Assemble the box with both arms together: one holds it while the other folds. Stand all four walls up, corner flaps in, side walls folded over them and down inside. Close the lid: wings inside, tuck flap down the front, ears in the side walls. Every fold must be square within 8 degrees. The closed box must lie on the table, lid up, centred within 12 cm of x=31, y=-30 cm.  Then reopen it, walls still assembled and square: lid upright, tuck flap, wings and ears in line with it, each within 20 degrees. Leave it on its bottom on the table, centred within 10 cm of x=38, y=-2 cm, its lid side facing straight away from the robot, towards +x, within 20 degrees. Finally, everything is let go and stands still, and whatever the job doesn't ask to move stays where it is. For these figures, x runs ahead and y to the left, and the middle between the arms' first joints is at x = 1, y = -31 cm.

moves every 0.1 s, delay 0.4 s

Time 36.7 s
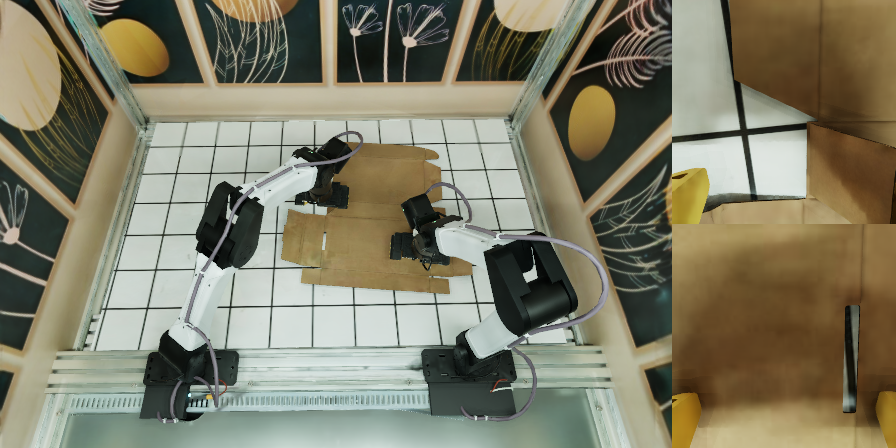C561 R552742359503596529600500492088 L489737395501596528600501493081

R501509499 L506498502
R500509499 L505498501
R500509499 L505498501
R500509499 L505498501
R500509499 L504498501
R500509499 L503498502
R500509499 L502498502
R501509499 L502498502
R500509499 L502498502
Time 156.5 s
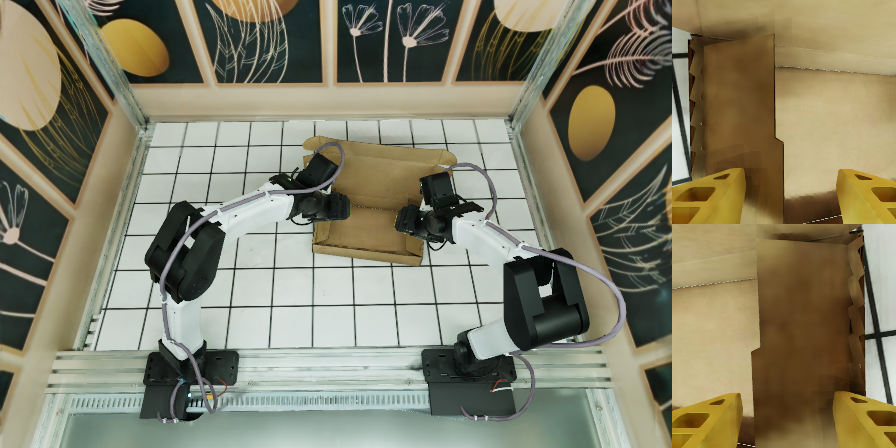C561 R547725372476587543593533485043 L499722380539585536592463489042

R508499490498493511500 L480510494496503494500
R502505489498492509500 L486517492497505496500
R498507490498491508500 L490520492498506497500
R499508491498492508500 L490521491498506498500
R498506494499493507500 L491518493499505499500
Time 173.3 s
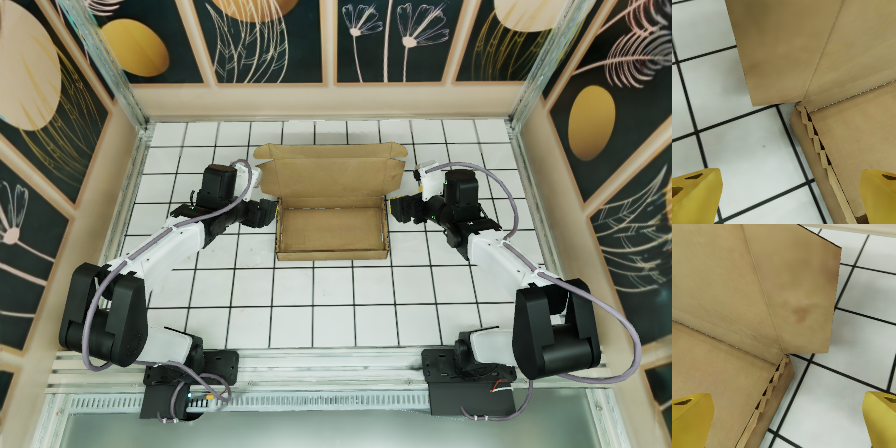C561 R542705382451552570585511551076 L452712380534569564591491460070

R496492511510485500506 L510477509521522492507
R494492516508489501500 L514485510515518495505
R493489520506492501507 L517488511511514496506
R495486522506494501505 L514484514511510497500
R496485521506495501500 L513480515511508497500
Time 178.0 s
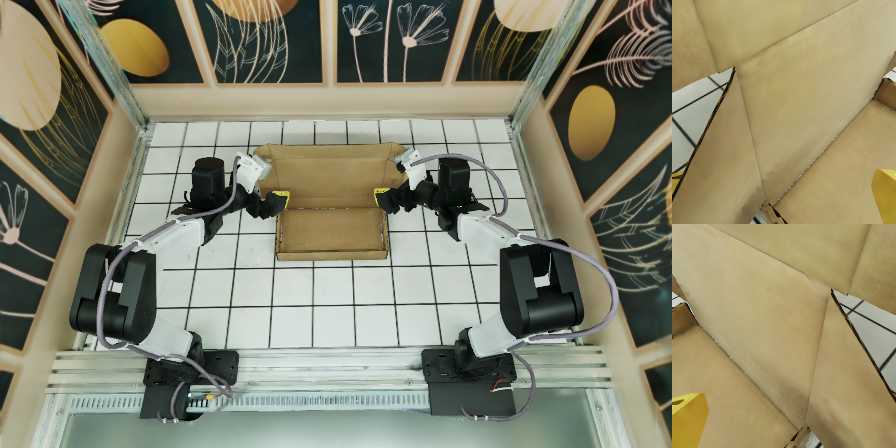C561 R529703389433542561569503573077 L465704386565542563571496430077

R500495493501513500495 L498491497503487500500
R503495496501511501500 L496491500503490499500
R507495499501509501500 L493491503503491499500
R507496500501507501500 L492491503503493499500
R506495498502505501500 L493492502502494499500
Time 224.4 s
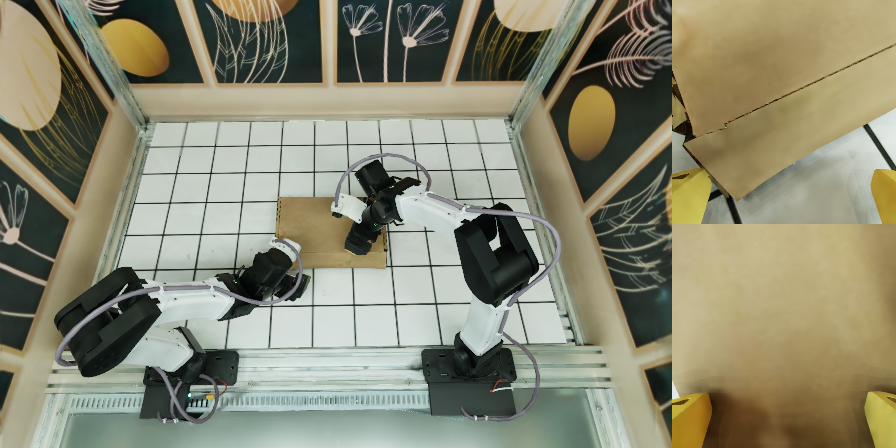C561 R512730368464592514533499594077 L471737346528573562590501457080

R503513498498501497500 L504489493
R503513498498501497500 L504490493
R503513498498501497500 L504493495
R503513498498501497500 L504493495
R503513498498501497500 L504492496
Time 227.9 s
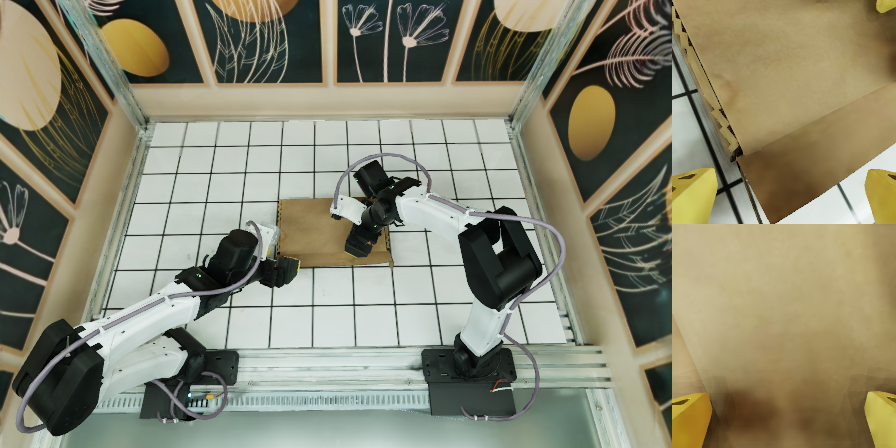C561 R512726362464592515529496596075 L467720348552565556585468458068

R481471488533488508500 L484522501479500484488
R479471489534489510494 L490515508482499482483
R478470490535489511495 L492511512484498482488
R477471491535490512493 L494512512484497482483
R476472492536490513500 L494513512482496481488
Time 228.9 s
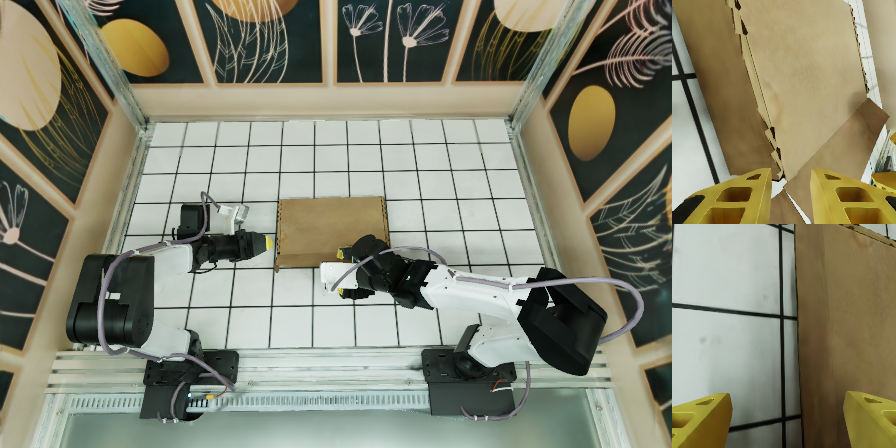C561 R501725337440567544495442581054 L461725359585543530549415481016

R482470515523497516500 L492513502485494493500
R482466515522497516495 L491513499487494498500
R484466514520498515495 L490514497489494501500
R488476512518498512500 L490517496489494503500
R491480510516498511500 L489519495489493504500
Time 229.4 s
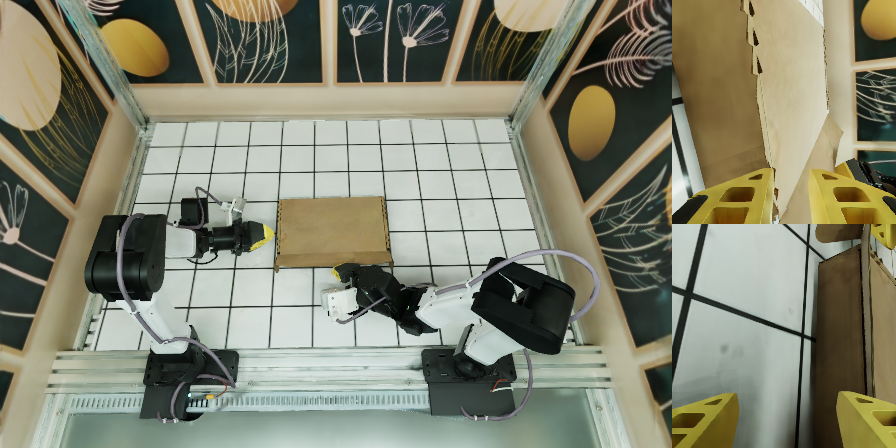C561 R498732337431552550491425565048 L462725364593527524530405491016

R490479509515498511500 L489520495489493504500
R491478509515498511500 L491520494489494504500
R492478509514498511500 L494519492490496504500
R494479508511499509500 L497516491492497503500
R495480507509499507500 L498511492494498502500
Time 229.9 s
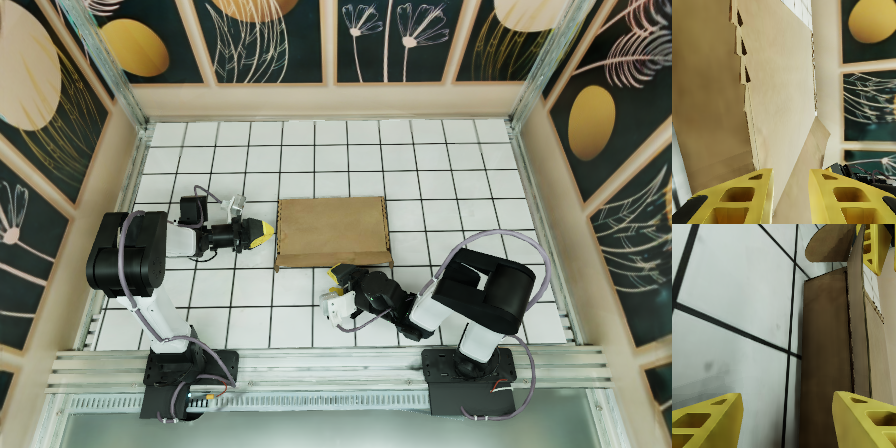C561 R496734338426543552492418556045 L461724365593525525528404492016

R496482506507500505500 L499506495497499501500
R496482505506500505500 L499502499
R496483504505500505500
R496484504504500505500
R496485504504500505500
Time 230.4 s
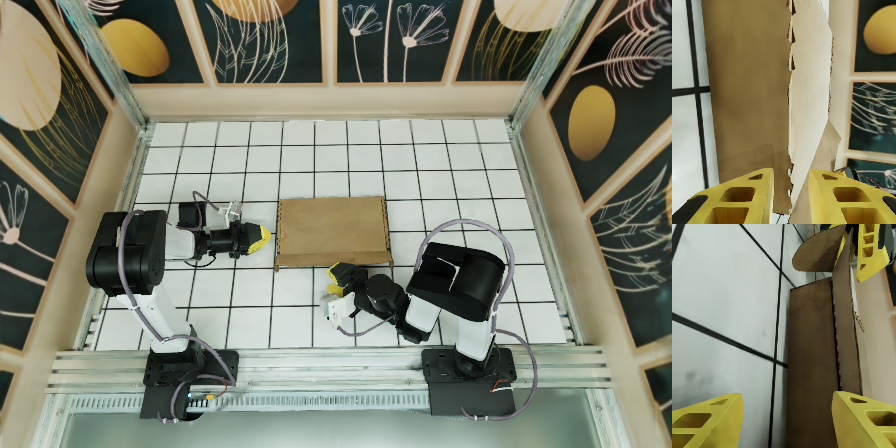C561 R495732339423535554495413549044 L459729363591530527531405502016

R497488503503500504500
R497490502502500503500
R498493502
R498494501
R498495501
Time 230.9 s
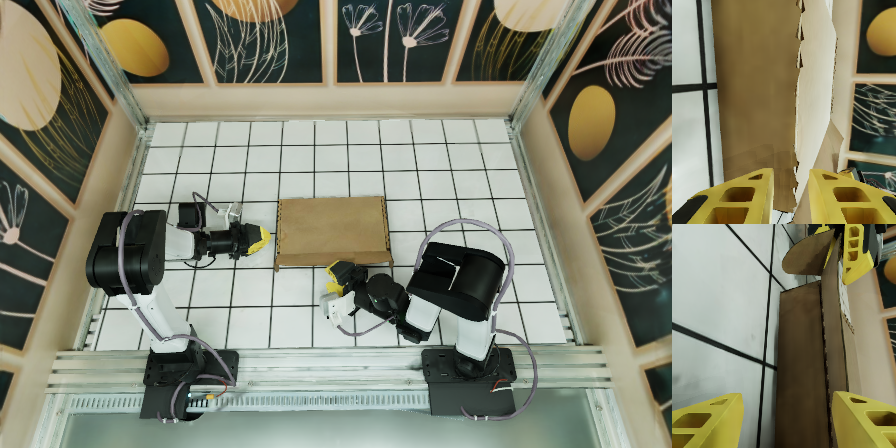C561 R494730340423531555497411546044 L459729363591531527531405502016

R498497501
hold
hold
hold
R501494503500499500500 L504499498
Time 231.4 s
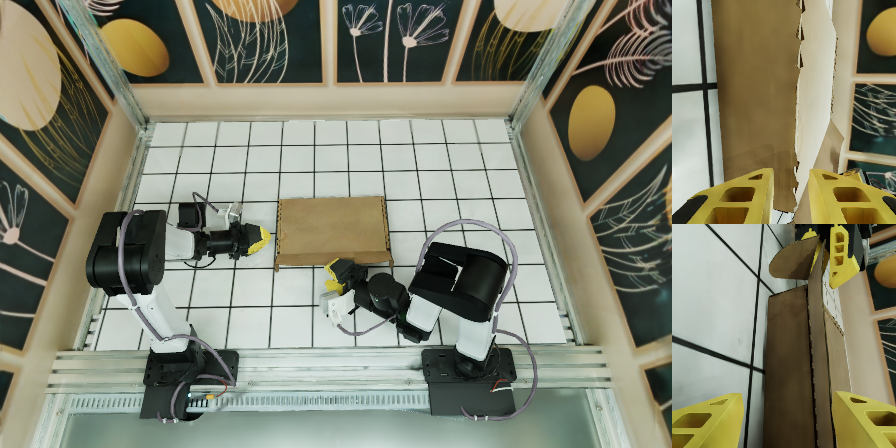C561 R494728340422530555498411545044 L459729363591531527531405502016

R504488506500498500500 L507499497501499500500
R503489511 L509500495
R502497513499498498500 L510499496501498500500
R499511512498497496500 L510497501502498501500
R499515511497497495500 L509496504503498501500
R498516506497497496500 L506495506504498502500
R498517500497497496500 L506496506503498502500
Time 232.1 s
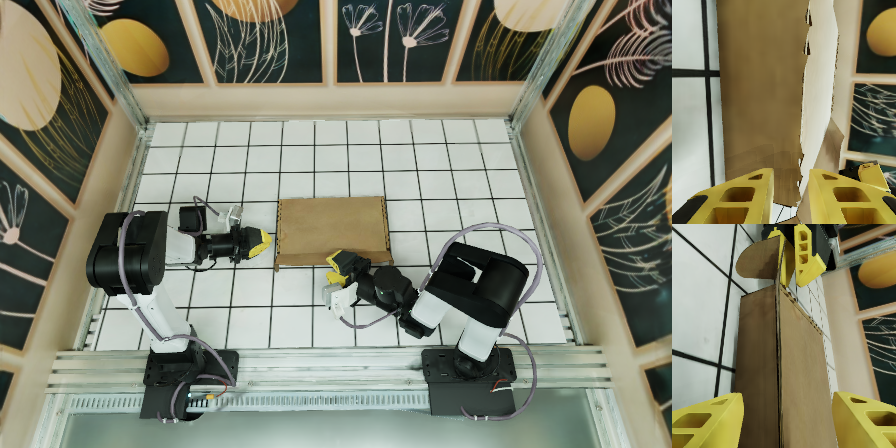C561 R495722345421525556502410543044 L460730361591530527530405505016

R499517497497498495500 L507497504503498502500
R499514497497498496500 L506500504503499501500
R499512498498499497500 L504503503503499501500
R499512498498499497480 L503505504
R500511499498500497480 L502507503
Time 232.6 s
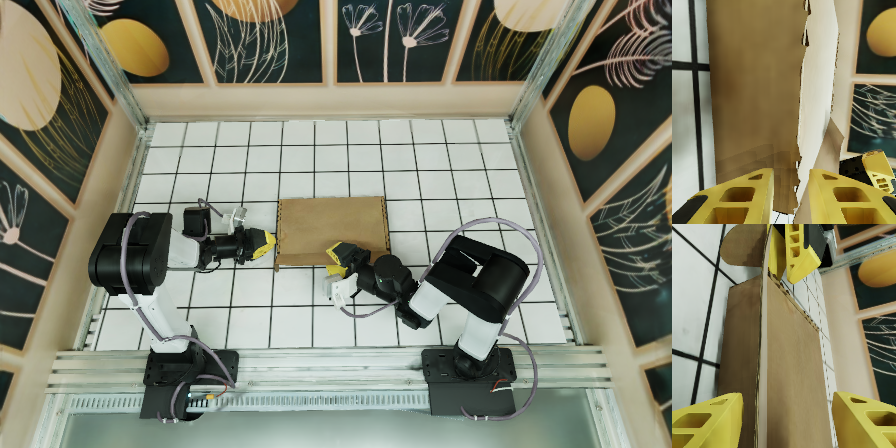C561 R495723348421526555501410544044 L462730361591530528530405504016

R499506499499500498475 L502507503
R499502499499500499485 L502508503
R500502500499500499482 L502508502
R501503500499500499490 L502507502500498503500
L501507501498497503500
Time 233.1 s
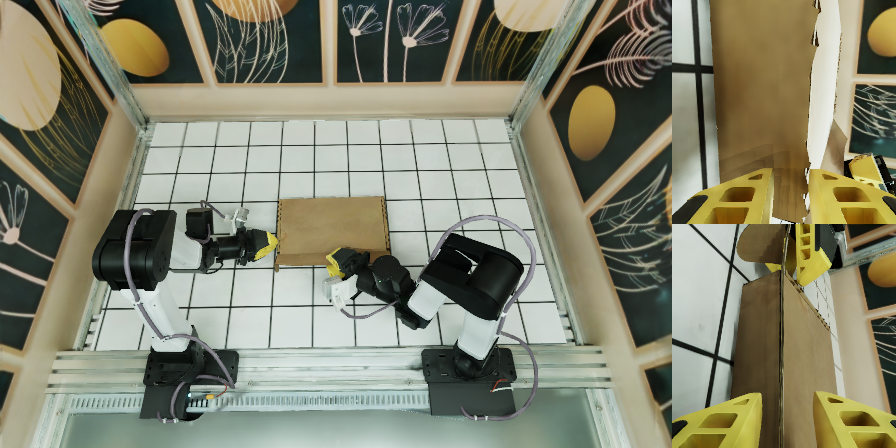C561 R495725348421528554499411545014 L463732361592529528529404502016

L501507501498497503500
L501507501498497503500
L501507501498497503500
L500507501498497503500
L500506501498498503500
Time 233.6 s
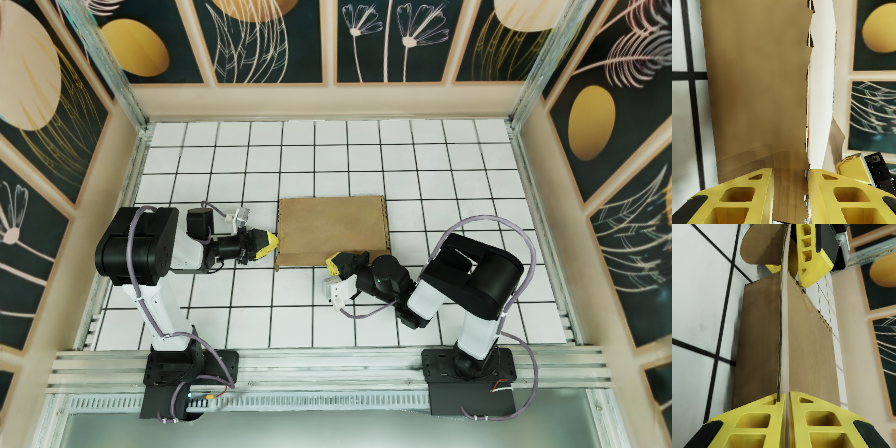C561 R495726348421529554498411545001 L463732361592527528528404500016

L500506501498499503500
L500506500498499503500
L500506500498499503500
L500506500498499503500
L500506500498499503500
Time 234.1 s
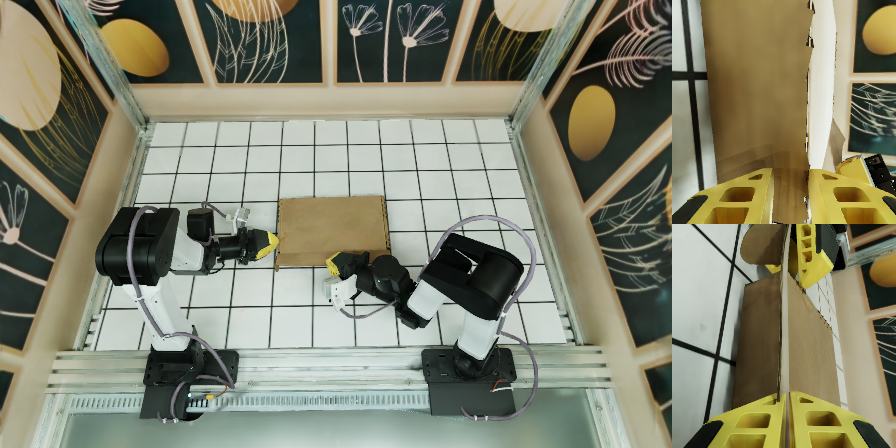C561 R495726348421529554498411545001 L464732361592528528529404501016

L500506500498499503500
L500506500498499502500
L500506501498499502500
L500506500498499503500
L500506500498499503500
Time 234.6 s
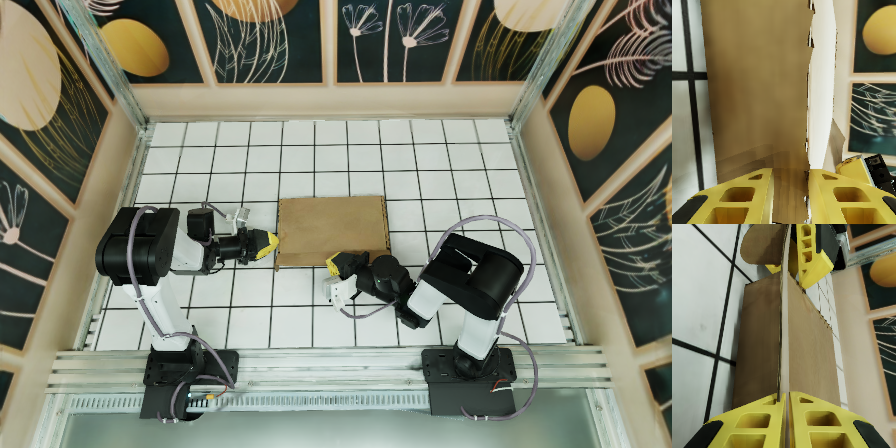C561 R495726348421529554498411545001 L464732361592528528529404501016

L500506500498499502500
L500506500498499502500
L500506500498499502500
L500506500498499502500
L500506500498499502500
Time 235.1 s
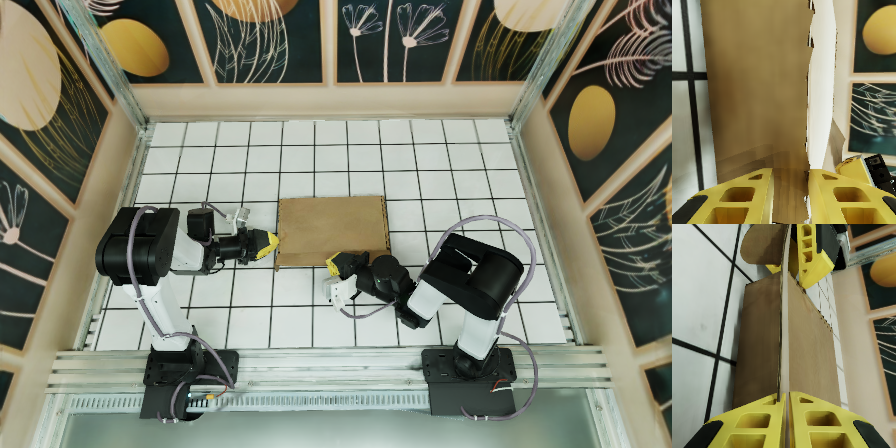C561 R495726348421529554498411545001 L464732361592528528529404501016

L500506500498499502500
L500506500498499502500
L500506500498499502500
R500496500499500500500 L500506500498499502500
R500493500497500500500 L500506500498499502500
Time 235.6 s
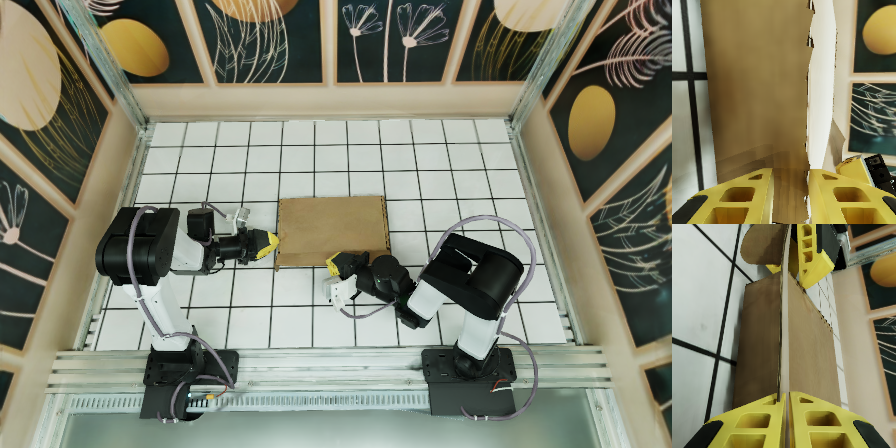C561 R495726348421529554498411546001 L464732362592528528529404501016

R500485501494500500500 L500506500498499502500
R500478502491499500500 L500506500498499502500
R500469504488499500500 L499506500498499502500
R499465506486499500500 L499506500498499502500
R499461510482500500500 L499506500498499502500
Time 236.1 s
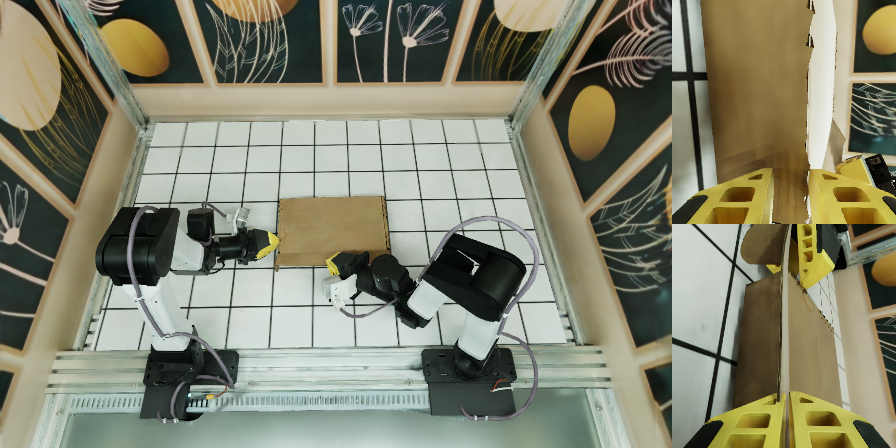C561 R495725348421531553497412548001 L464732362592528528529404500016

R499458513480500500500 L499506500498499502500
R499455517479500501500 L499506500498499502500
R499454518479500501500 L499506499497499502500
R500465512483501502500 L499506499497499502500
R500465515484501502500 L499505499497499501500
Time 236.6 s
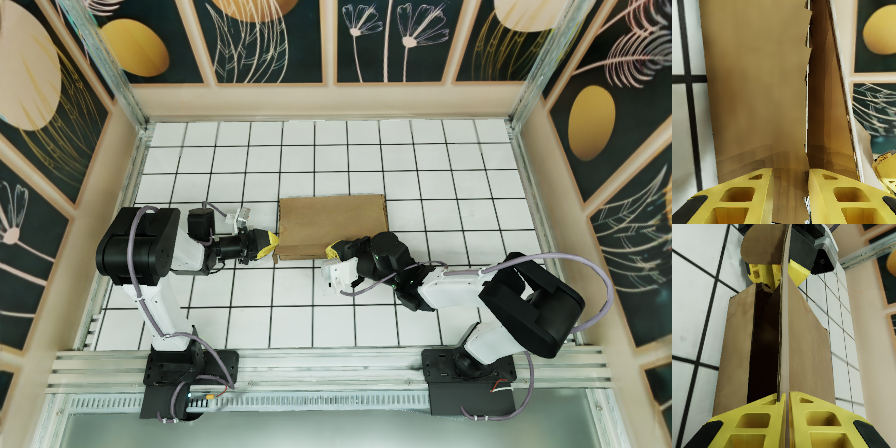C561 R494713351422542546496423563001 L464732362592528529529404500016

R500465518482501502500 L499505499497499501500
R500470516485500502500 L499505499497499501500
R499474518483500501500 L498505499497499501500
R499477519480499501500 L498505499497499501500
R498479516484499501500 L498505499497499501500
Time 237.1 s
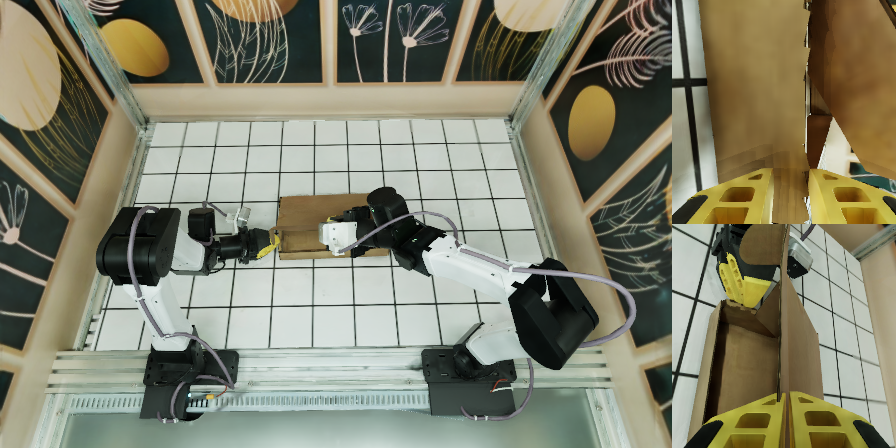C561 R494699359422551536496439579001 L464732362592528529530404499016

R499479520484499501500 L498505499497499501500
R499481521481499501500 L498505499497499501500
R498479529479499501500 L498505499497499501500
R499480531479499501500 L498505499497499501500
R499486526479498501500 L498505499497499501500
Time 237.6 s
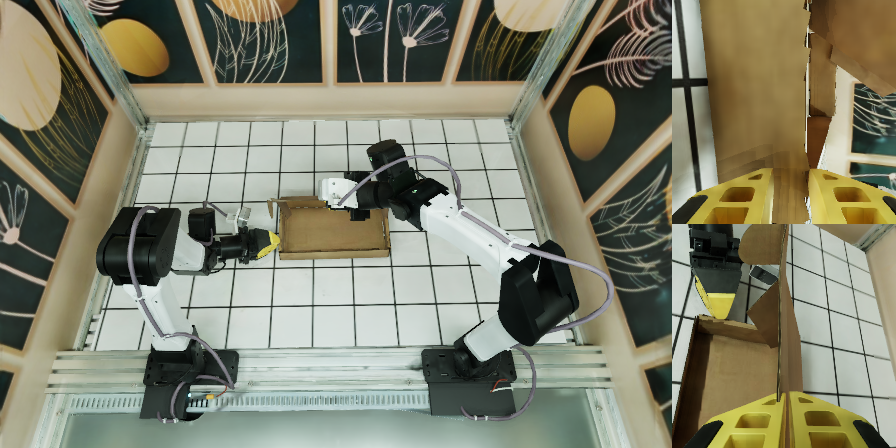C561 R494689370423558525497457590001 L464732362592528529530405499016

R499489522480498501500 L498505499497499501500
R499493510485498501500 L498505499497499501500
R499495507486498501500 L498505499497499501500
R499496507487498501500 L498505499497499501500
R499495510488499502500 L498505499497499501500
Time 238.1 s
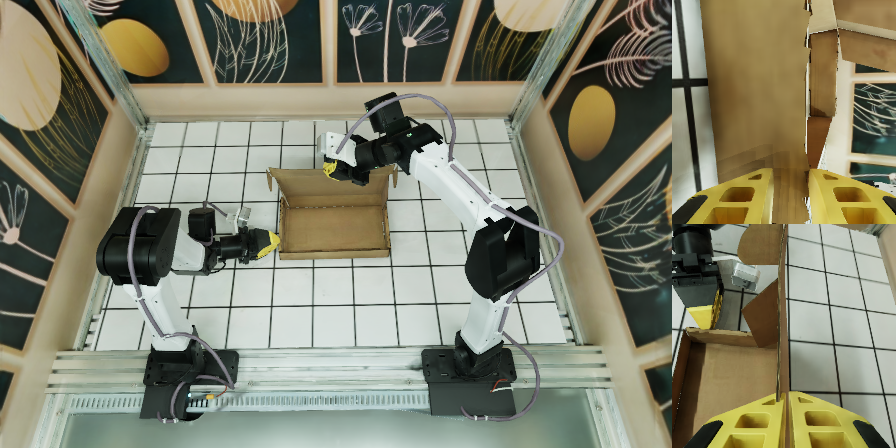C561 R493683385423563514498476597001 L464732362592528529530405499016

R500496505491499502500 L498505499497499501500
R500497502492499502500 L498505499497499501500
R500497503492499502500 L498505499497499501500
R500497505493499502500 L498505499497499501500
R500497506493499502500 L498505499497499501500
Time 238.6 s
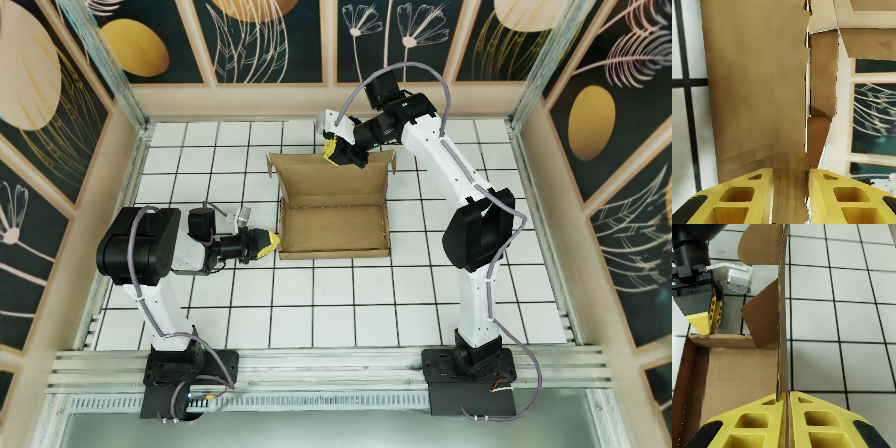C561 R493682391424564506498489599001 L464732362592528529530405499016

R500497504494499502500 L498505499497499501500
R500497504494499502500 L498505499497499501500
R500498503494499502500 L498505499497499501500
R500498501495499502500 L498505499497499501500
R500498498496499502500 L498505499497499501500
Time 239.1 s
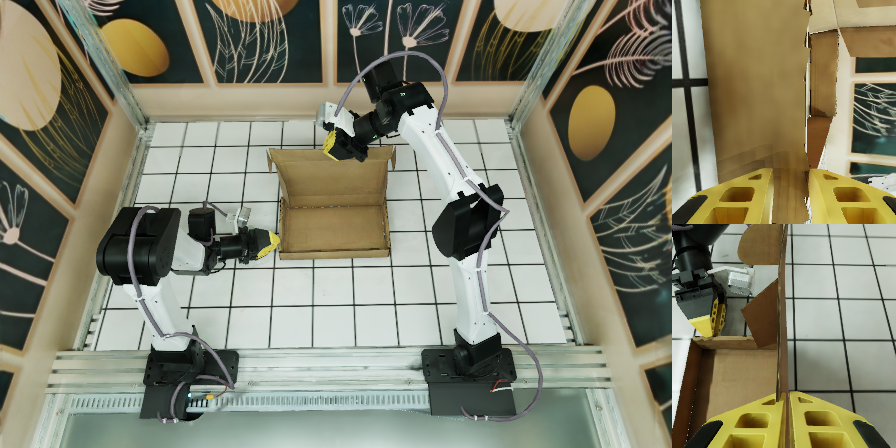C561 R493682394424565502498495600001 L464732362592528529530405499016

R500498496497499502500 L498505499497499501500
R500498497497499502500 L498505499497499501500
R500498497497499502500 L498505499497499501500
R500498497497499502500 L498505499497499501500
R500498497498499502500 L498505499497499501500
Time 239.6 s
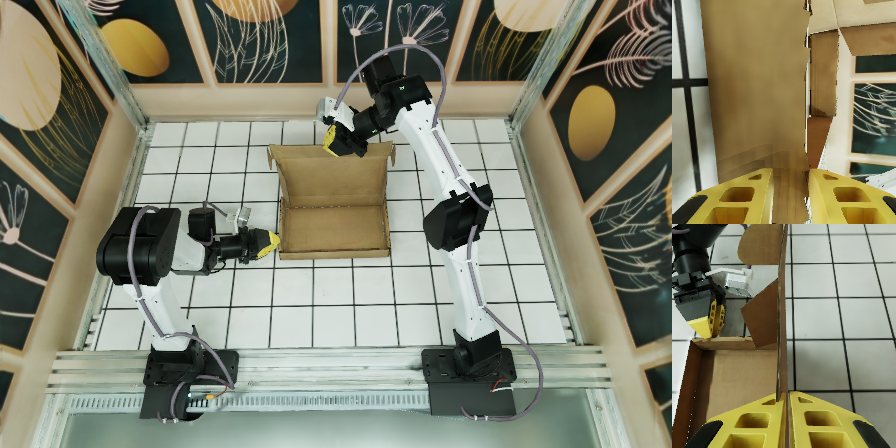C561 R493682396424565500498498600001 L464732362592528529530405499016

R500498498 L498505499497499501500
R499498499 L498505499497499501500
R499498500 L498505499497499501500
R499498500 L498505499497499501500
R499497500 L498505499497499501500
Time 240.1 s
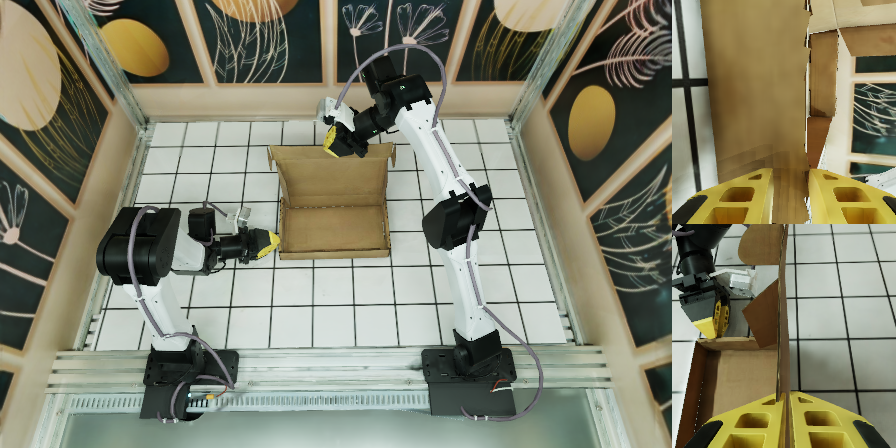C561 R493682395424565498498500600001 L464732362592528529530405499016

R498497500 L498505499497499501500
R498498500 L498505499497499501500
R499499500 L498505500497499501500
R500500499 L499505501497499501500
R500500499501500501521 L499502501497499501500
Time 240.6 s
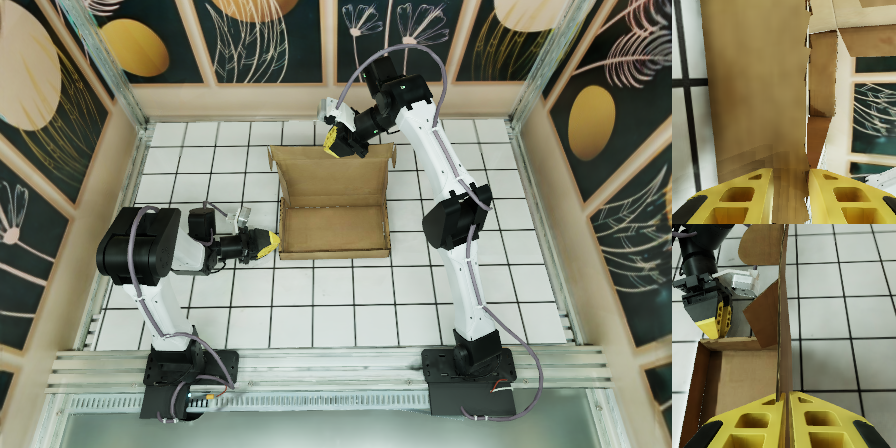C561 R493682395424564497498502600001 L464732362592528529530405499016

R500500499502500501521 L499498501497499501500
R501496500503500499531 L499495501497499501500
R502488499504501498518 L499491501497499501500
R503481499504501501512 L496490500497499501500
R504483499501501504500 L494489500
R505487498498501505505 L487486500
R507484499498502507500 L482484499
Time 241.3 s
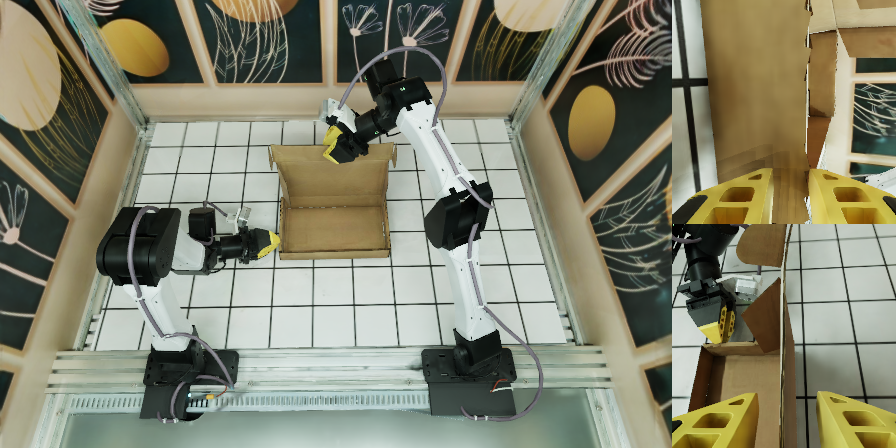C561 R493679395420560497496501600038 L464732362591530529531405501016

R510484494507506502500 L481471499502501498500
R511482487516509496500 L484458500503502498500
R512473482526512492500 L494452502506497495507
R513466489535514490500 L502448508511492493507
R513476492536515488505 L507452509512487491508
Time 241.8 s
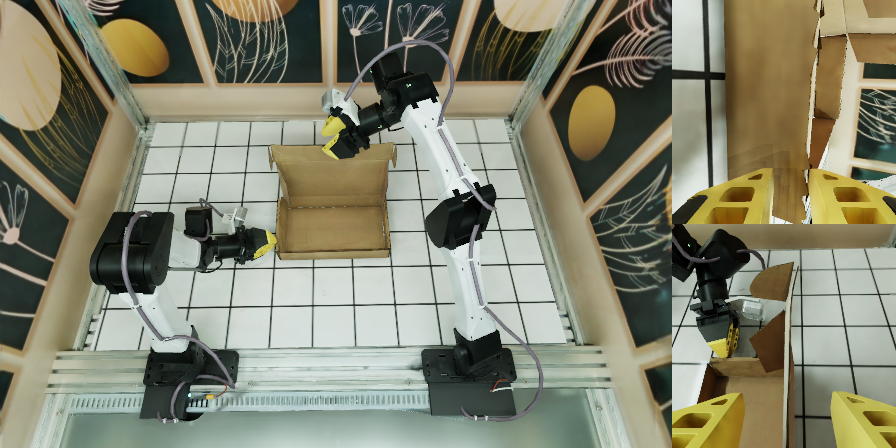C561 R493678394415553493495505600043 L460732362589534530534406507016

R516490497534517487505 L509453511512485490500
R521501502532519486500 L510447517516484490506
R524502504532520486500 L508441521519483490500
R525498504534521486500 L508439521520482490506
R526493504535520487500 L508439519519481490500
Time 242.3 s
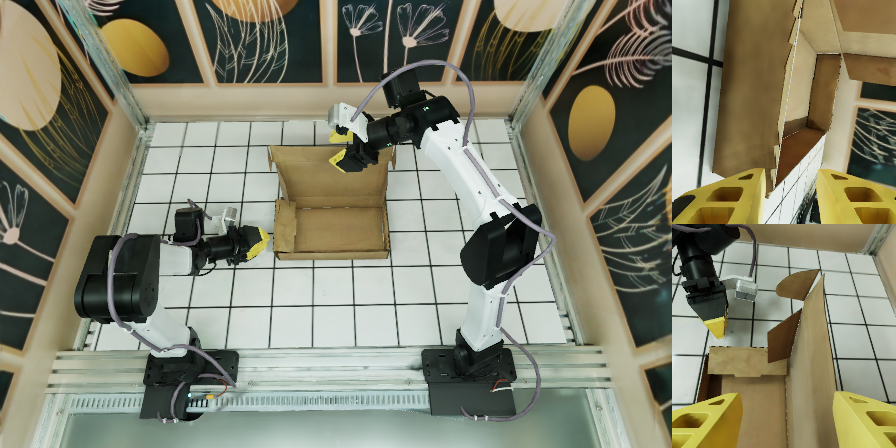C561 R497670382419557514502479598048 L459726360584537540533407517026

R527493505536520487505 L508440518519481490506
R529494507537521487505 L507440519519481489500
R530498509537521487500 L507442519519480489506
R530499511536521488500 L507442519518480489500
R530499516537522488500 L507441518519479489506
